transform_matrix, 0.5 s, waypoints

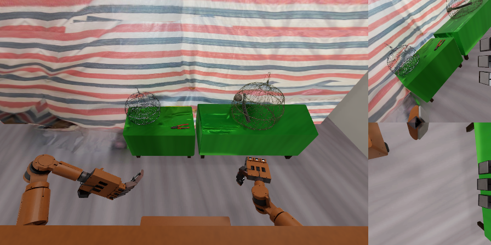R 480 -391 44, -37 13 -92, -28 93 25, 114, tips -129 -30 147, -226 -162 111, -204 -195 108, -175 -220 96. L 447 400 235, 92 30 -26, 29 -95 -6, 121, tips -131 38 143, -216 178 107, -191 209 105, -161 233 93. Base. Camera 85 2 997, 69 1 -73, 0 -100 -1
right matrix: -0.882 -0.285 -0.374 0.480 -0.354 0.926 0.131 -0.391 0.309 0.248 -0.918 0.044; gripper: 0.114; thumb: -0.129 -0.030 0.147; index: -0.226 -0.162 0.111; middle: -0.204 -0.195 0.108; ring: -0.175 -0.220 0.096
left matrix: 0.263 0.291 0.920 0.447 0.019 -0.955 0.297 0.400 0.965 -0.061 -0.257 0.235; gripper: 0.121; thumb: -0.131 0.038 0.143; index: -0.216 0.178 0.107; middle: -0.191 0.209 0.105; ring: -0.161 0.233 0.093
base: 0.000 0.000 0.000

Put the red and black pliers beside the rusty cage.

right matrix: -0.646 -0.539 -0.540 0.459 -0.657 0.753 0.035 -0.311 0.388 0.377 -0.841 0.024; index: -0.226 -0.162 0.112
left ring: -0.161 0.232 0.094
